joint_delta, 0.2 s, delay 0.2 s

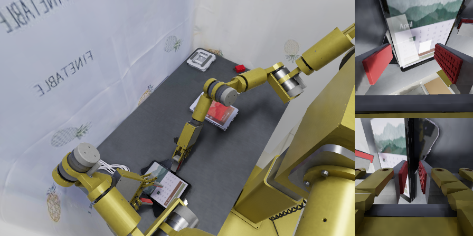R joints -64 112 -155 70 32 -62 -113, 375 193 35, -3 67 -74, -3 -74 -67, 17. L joints -123 -88 99 -81 -43 131 -23, 374 328 54, -42 -38 -82, 0 -91 42, 63. Camera 187 444 876, 32 -44 -84, -82 -58 0

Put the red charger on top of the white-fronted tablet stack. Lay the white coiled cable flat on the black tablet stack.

R509483502552505463520532 L489499487476490529478501
